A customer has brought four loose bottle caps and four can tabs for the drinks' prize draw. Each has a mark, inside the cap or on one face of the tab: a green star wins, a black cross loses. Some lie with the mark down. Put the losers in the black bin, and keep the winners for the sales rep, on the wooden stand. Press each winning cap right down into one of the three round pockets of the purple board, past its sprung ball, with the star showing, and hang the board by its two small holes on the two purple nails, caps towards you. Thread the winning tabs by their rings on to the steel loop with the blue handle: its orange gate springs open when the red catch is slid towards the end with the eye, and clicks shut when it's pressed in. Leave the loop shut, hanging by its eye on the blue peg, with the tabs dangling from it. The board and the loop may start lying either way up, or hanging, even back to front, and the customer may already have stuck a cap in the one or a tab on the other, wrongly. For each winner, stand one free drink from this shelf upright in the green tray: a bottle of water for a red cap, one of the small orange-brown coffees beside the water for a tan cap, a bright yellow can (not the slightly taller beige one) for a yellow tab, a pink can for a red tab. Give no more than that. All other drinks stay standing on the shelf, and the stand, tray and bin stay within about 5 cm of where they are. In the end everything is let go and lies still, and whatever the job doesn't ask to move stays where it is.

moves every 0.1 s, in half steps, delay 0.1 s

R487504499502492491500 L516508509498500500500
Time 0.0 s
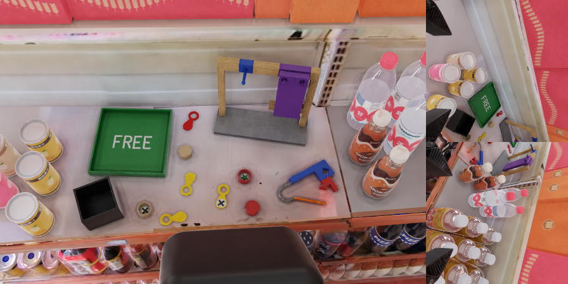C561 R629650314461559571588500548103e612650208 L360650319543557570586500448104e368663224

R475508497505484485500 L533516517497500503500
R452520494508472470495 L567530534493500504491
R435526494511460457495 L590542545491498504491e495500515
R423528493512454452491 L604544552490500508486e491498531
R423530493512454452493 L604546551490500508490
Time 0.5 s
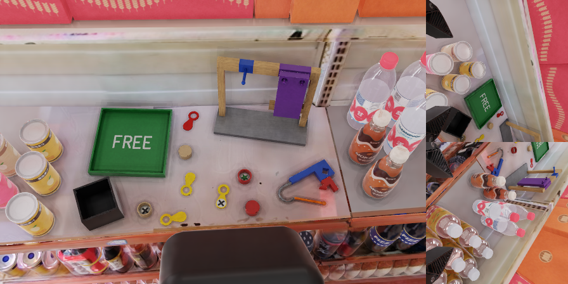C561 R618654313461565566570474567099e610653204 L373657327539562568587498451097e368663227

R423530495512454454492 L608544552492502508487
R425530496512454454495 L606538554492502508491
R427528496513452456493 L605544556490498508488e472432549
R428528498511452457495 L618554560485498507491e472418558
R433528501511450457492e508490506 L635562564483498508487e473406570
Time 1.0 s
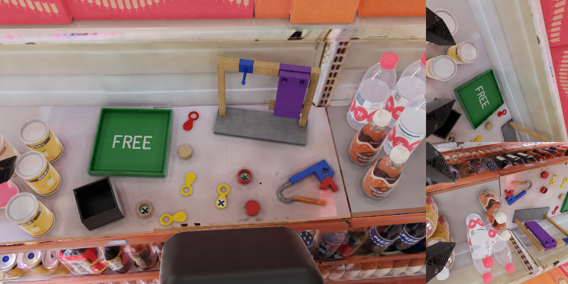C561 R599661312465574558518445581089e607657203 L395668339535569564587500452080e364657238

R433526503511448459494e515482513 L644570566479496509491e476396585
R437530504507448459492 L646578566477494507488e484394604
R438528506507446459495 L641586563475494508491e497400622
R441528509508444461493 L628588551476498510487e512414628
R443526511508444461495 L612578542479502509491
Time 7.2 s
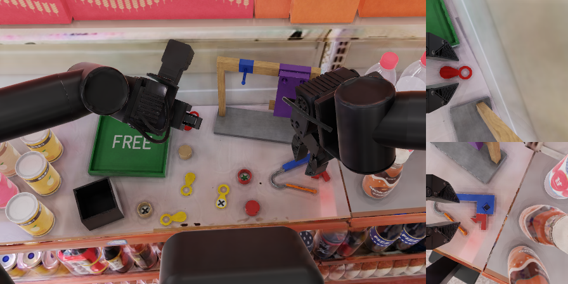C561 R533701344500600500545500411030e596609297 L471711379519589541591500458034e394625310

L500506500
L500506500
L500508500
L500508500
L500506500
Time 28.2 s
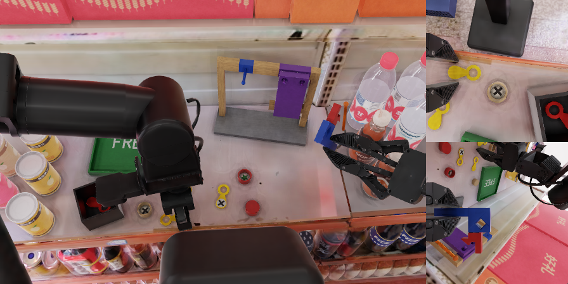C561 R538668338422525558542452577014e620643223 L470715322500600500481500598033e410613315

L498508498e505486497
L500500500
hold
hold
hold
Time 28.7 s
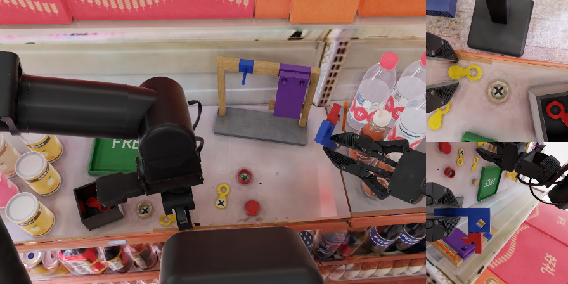C561 R538668338422525558542452577014e620643223 L470715322500600500481500598034e411611315

hold
L496500499
L494500499
L496500499500500500476
L496500501500500500476
L497500503500500500481
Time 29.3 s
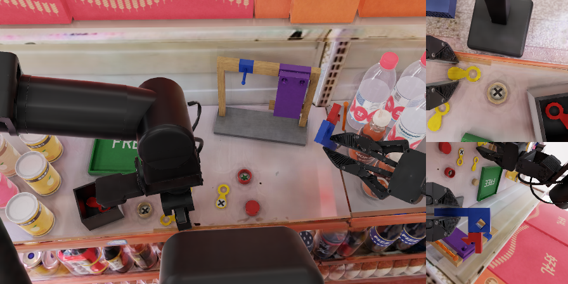C561 R538668338422525558542452577014e620643223 L470715322500600500481500598029e411611314

L497502505500500500489
L497502503500498500489
L497502503500498500489
L497502503
hold
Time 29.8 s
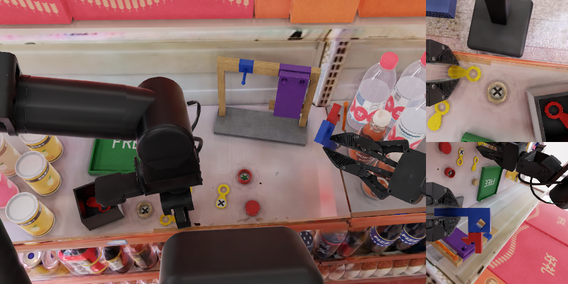C561 R538668338422525558542452577014e620643222 L470715322501600499481501598021e411610314

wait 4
R481502490 L498488502
R465504481 L498476502
R432510460 L510452506496486499490
R408514445 L517434513491472498490
R417512449 L528434526487456497490e534438480
R443508464 L535438529481444496490e545442482
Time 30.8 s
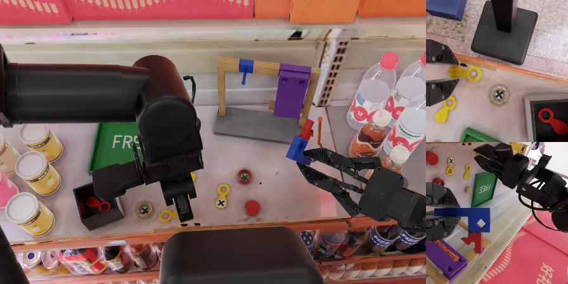C561 R524670331423525558542451577014e620642222 L472705322502600492467508594021e413605312

R471506482 L535440537481440498490
R488502492 L535442537479438499490
L535444535478438501490
L533444538478438503490
L533444538479440505490
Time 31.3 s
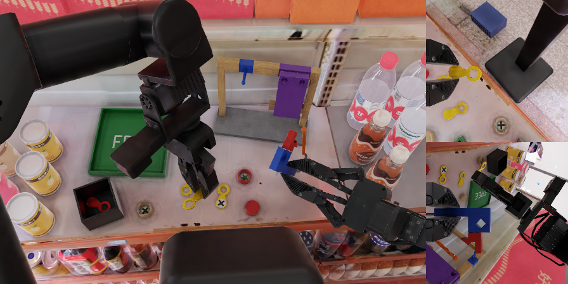C561 R519671328422525558542452577014e620642222 L483690327515595473423529557021e425594309

L529446537477440507490e563490496
L529448537476442510490e550506505
L530448534470440511490
L534446533464438512490
L538440532458434514490
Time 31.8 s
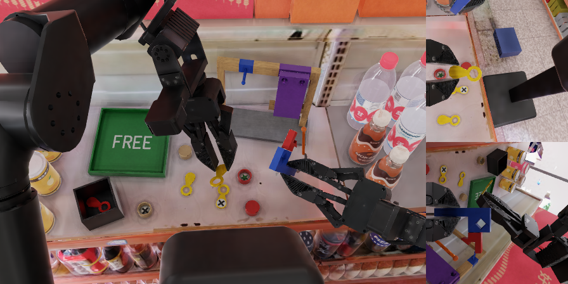C561 R519671328422525558542452577014e620642222 L491677333526589463406533513021e437592308

L540432530449430518490
L541428526443428519490e470504503
L543426519440432517490e466504504
L546426512445442510490
Re501488504 L544438515455452510490
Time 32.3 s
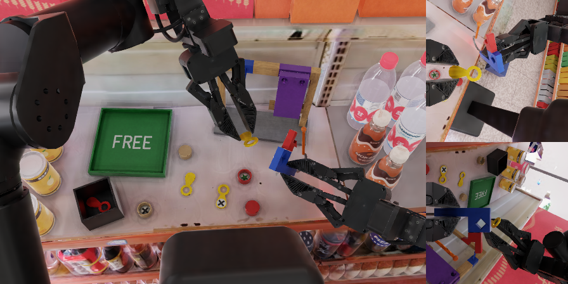C561 R519671328422525558542452577014e620642223 L502661341541575448416508447021e434592309

Re501488504 L541444519460452513490
L532456515474466510490e488502501
L521470510483480508490e477508505
L514476507491488498490
L506492501
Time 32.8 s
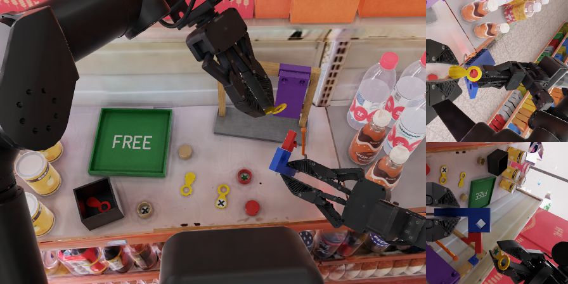C561 R518671328422525558542452577014e620641223 L509651344552564444438483424021e433592309

hold
L502496498
L502496500
L502496500
L502496500
L502496500
L502496500
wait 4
L503510505506502509490
L508522510514504517490
L521546520528510533490
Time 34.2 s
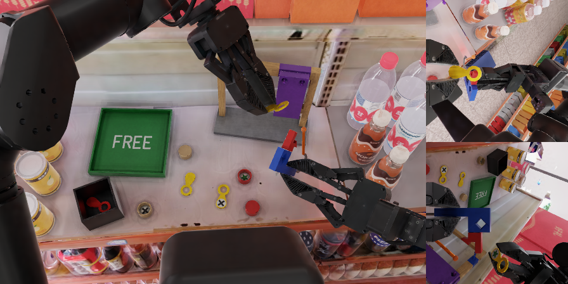C561 R519671328422525558542452577014e620641223 L510651345550567445438483423021e434593309

L527562529537512547490e546520512
L531546518529510537490
L532526507516508517490
L513518503508504508490
L511506493
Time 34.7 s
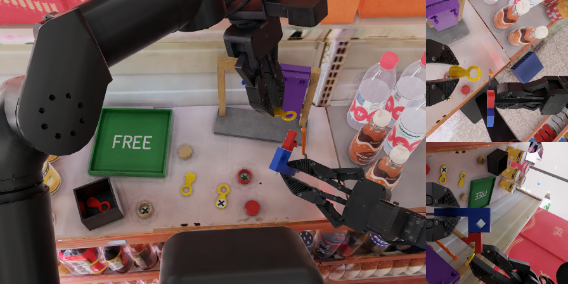C561 R519671328422525558542452577014e620641223 L514662351524589462438484423021e443596310

L502504498
L500504500
L500504500
L500504498
L500504498
L500504498
L500504498
L500504498
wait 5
L505502497
L510500492
L518500482498500502490
L525502476e504512507
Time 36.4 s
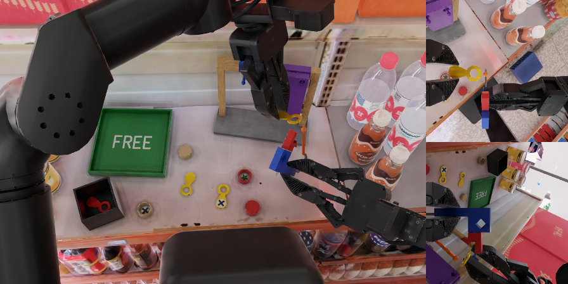C561 R519671328422525558542452577014e620641223 L516662350524589462438484423021e443596311

L522508479
L511512487
L503518493
L501520494e489518513
L500526492e485524516
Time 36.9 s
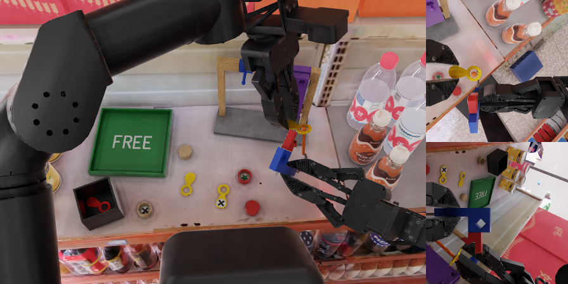C561 R519671328422525558542452577014e620641223 L519665346522590462438483423021e443598312

L505528487
L505538485
L505546485
L501538487e489528515
L498526490e487528515
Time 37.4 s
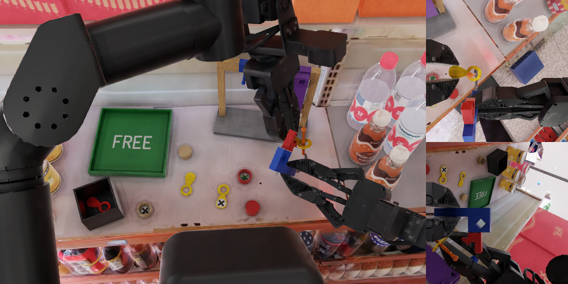C561 R519671328422525558542452577014e620641223 L520674344523590462438483423021e440602315

L504510491496500499514
L502504498498502500511
L500500502500500500508
hold
hold
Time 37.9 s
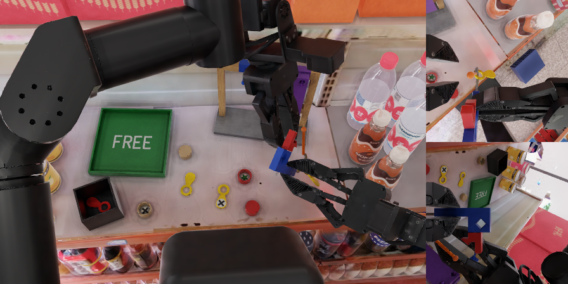C561 R519671328422525558542452577014e620641223 L520676343522589461438482424031e439605316

hold
hold
hold
hold
hold
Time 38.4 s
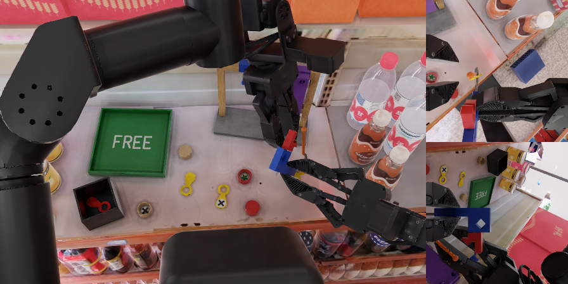C561 R519671328422525558542452577014e620641223 L520676343522589461438482423031e439605316

hold
hold
hold
hold
hold
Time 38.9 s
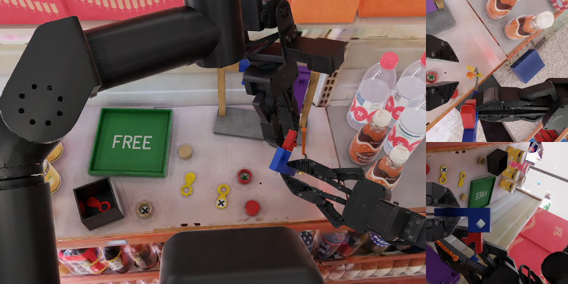C561 R519671328422525558542452577014e620641223 L520676343522589461438482423031e439605316

hold
hold
hold
hold
hold
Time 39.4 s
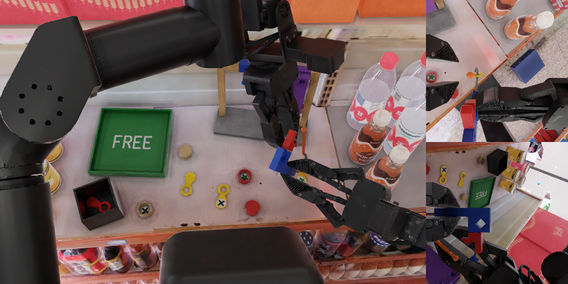C561 R519671328422525558542452577014e620641223 L520676343522589461438482423031e439605316

hold
hold
hold
hold
hold
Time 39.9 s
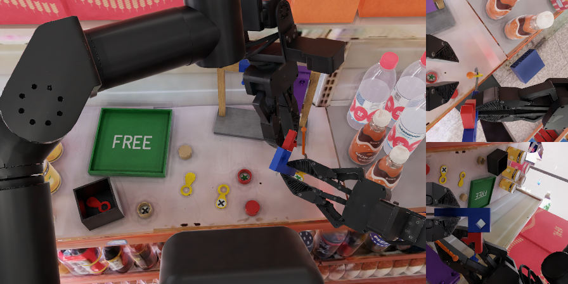C561 R519671328422525558542452577014e620641223 L520676343522589461438482423031e439605316

hold
hold
hold
hold
hold
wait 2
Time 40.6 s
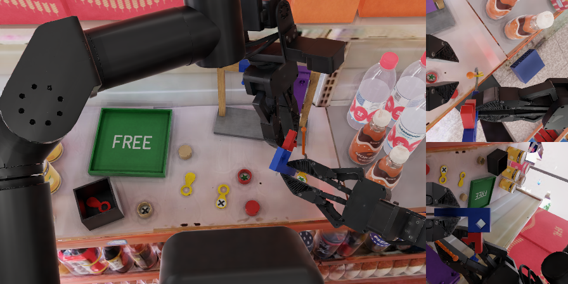C561 R519671328422525558542452577014e620641223 L520676343522589461438482423031e439605316

hold
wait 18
L493498506
L485494514
L467492528502504500500
L451494540504506499500
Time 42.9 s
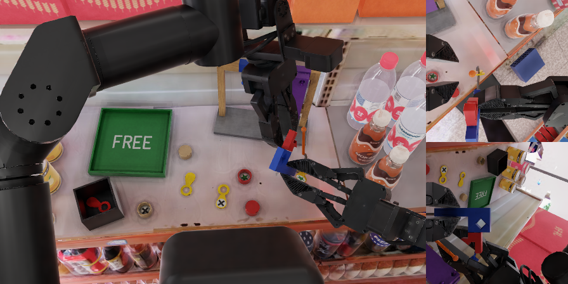C561 R519671328422525558542452577014e620641223 L519675344522589461437482425031e437605316

L436518527512526497500e449528511
L425540511520546498500e437532512
L427552494520554496500
L424556492520556498500
L421558493522556499500
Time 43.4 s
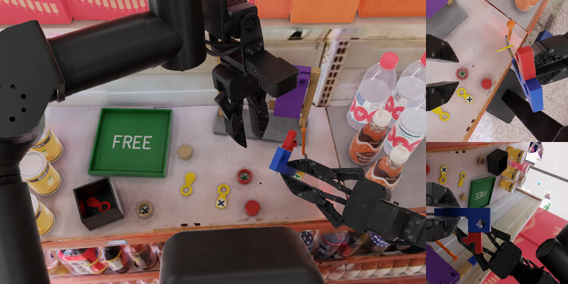C561 R519671328422525558542452577014e620641223 L502683348511595470413494450031e426610318

L421558493522556499500
L423556493522556497500
L423556493522556497500
L423554493520554500505
L426552492520554500505e440532487
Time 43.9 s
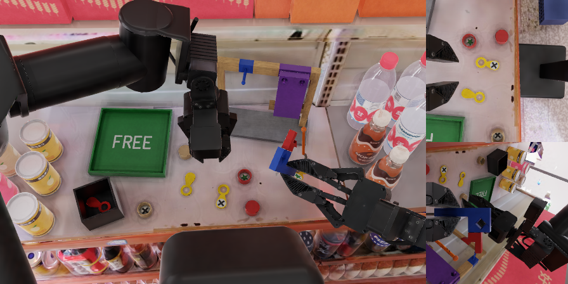C561 R519671328422525558542452577014e620641223 L483697346501599490400501503031e413614316

L445540494516538498500e450530489
L465528491507524496500
Re501490504 L483512496504512499500
Re501490504 L494504499
hold
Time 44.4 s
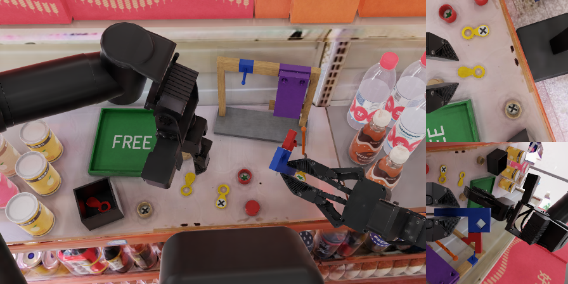C561 R518671328422525558542452577014e621640223 L473704345500600500404500529035e404618314

hold
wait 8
L498512500500498500500
L498522500500496500500
L499538496498496500500
L499548496498496500500
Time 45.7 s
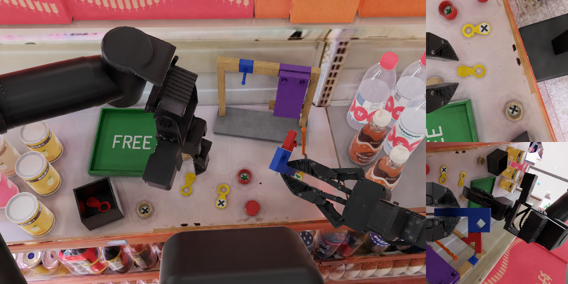C561 R519671328422525558542452577014e621639224 L473707346500600501404500527035e404620315

L499542494
L501530494
L501516496
L501510496
L502504498498500500475
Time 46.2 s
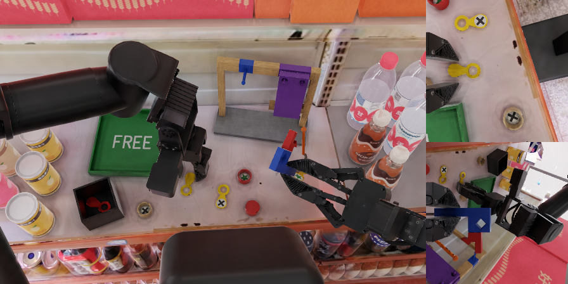C561 R519671328422525558542452577014e621639224 L472715346500600500403500525035e404623315

L502504498498500500475
L502502498500500500481
L502502498500500500489
L502502498500500500489
L500502498500500500489
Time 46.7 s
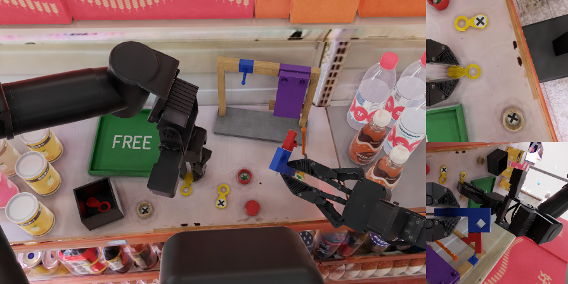C561 R519671328422525558542452577014e621639224 L473715346500600500403500525021e404623316

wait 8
L500490498
L500476498
L512446497491490498490
L524422499483480498490
L545408508474466496490
L559404507464454494490
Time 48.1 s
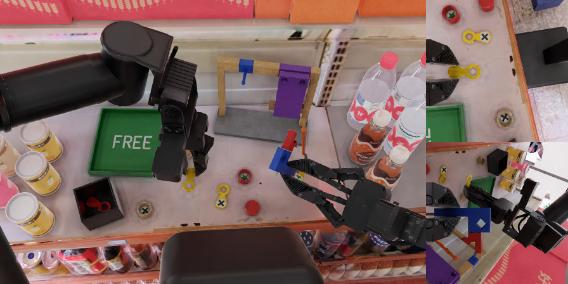C561 R519671328422525558542452577014e621639224 L476703344502599489401503513021e406620315

L561404509462450494490
L563406506462450494490
L564406504460450495490
L562406504460450495490
L562406502460448495490
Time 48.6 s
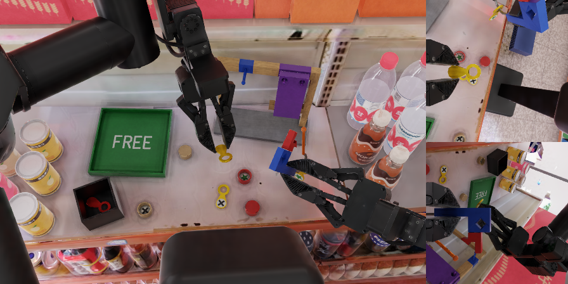C561 R519671328422525558542452577014e621639224 L491678344520588457407504464021e415616318

L564404502460448495490
L562404502462452494490
L562404502462452494490
L546428502472464496490
L531452501483478498490
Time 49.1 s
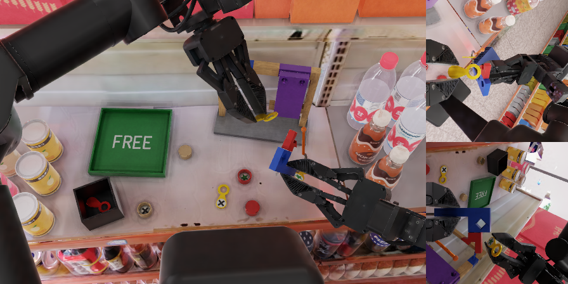C561 R519671328422525558542452577014e621639224 L507655344548567443433487427021e419611317

L516476500492490500490
Re500490502 L506490499
Re500490502 L503496497
L504496499
L503498497
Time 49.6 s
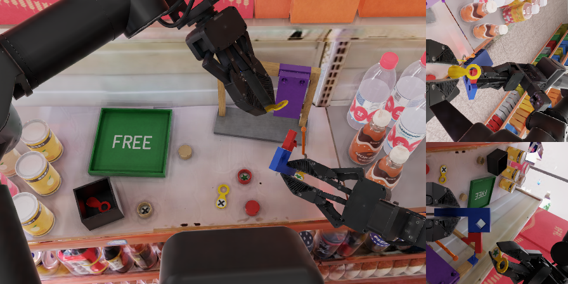C561 R518671328422525558542452577014e621638224 L509651345553563443438483424021e419609316

L503498497
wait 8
R484500500500490500490 L488506503503496505490
R469502499500482500490 L478514503507492511490
R438504499500466500490 L451528509514482524490
R416504500500452500490 L431542511520474534490
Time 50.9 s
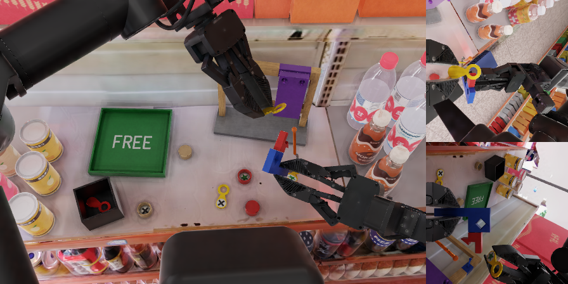C561 R514671327417525549534453581014e622639231 L507653345551568448443482420021e417606314

R431502501502460500490 L420540510522474536490
R454502504502474500490 L420538508523474538490
R478502503502488500490 L442526507516482527490
R494500501 L464514504512490516490
L480508504506494509490
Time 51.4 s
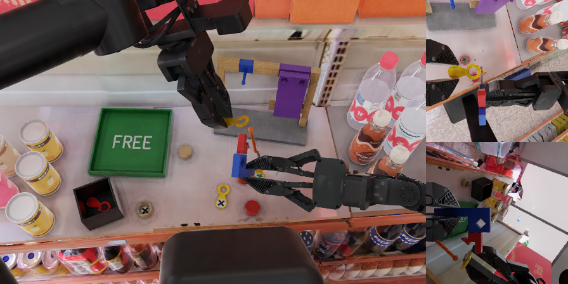C561 R501672327407525527513452587014e624640254 L492663347538587469465482408021e410596306

L490502502
L497500503
hold
hold
hold
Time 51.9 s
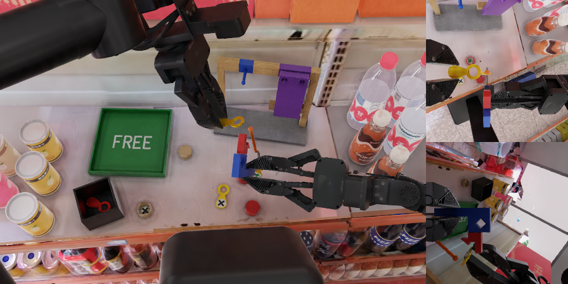C561 R501672327407525527513452587014e624640254 L490664347535589472468483407021e409595305

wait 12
L505498497
L511496495
L526494490
L536494486
L526502486
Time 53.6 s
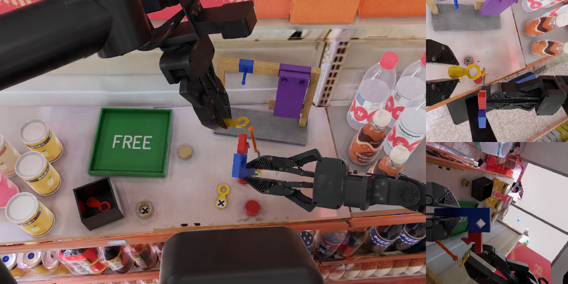C561 R501672328407525528513452587014e624640254 L493663346535589472468483407021e411594305

L512510491
L506518492
L506522490
L506528488
L508532488
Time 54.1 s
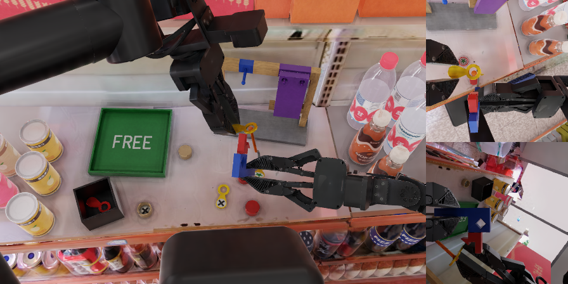C561 R501672328407525528513452587014e624640254 L496666345535590473468484407021e412595306

L507540484
L509548484
L505540485
L503528487
L503514493500500498514
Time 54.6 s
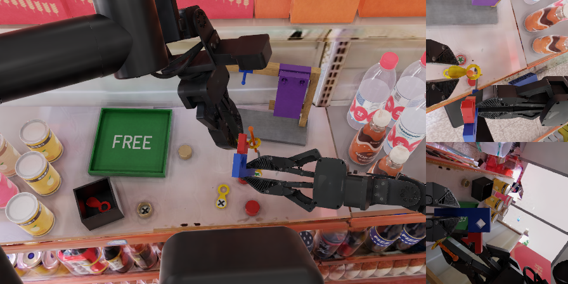C561 R501672328407525528513452587014e624640254 L497675342535590473468484407021e412597308

L501506496500500498511
L499502496498500498508
hold
hold
hold
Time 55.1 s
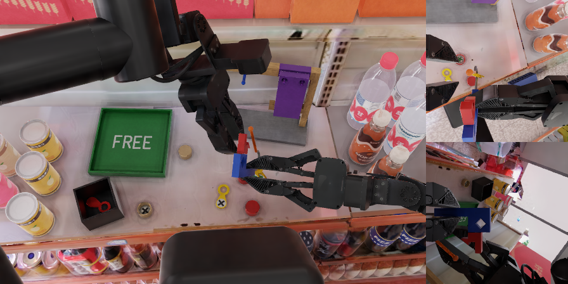C561 R501672328407525527513452587014e624640254 L497677342535590473468484407030e412598308

hold
hold
hold
hold
hold
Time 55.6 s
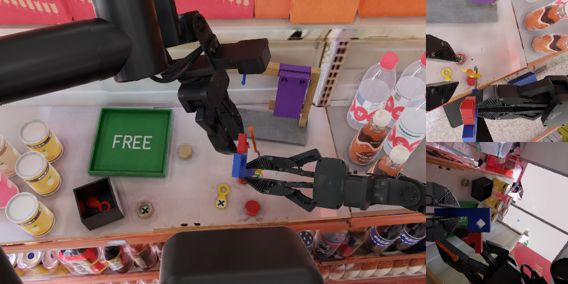C561 R501672328407525527513452587014e624640254 L497677342535589472468484407030e411598308

hold
hold
hold
hold
hold
